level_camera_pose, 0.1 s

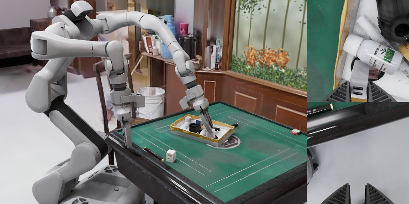R -107 697 1396, 11 99 -8, 31 -11 -94, 22. L 295 775 1712, 41 88 -25, 39 8 92, 24. Camera 847, 0 34 94, 100 0 0
R473674599511599492531489406022 L574694678541588475539508592024

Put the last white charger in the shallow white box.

R473674599511599492531489406023 L574690678542587475539508592039
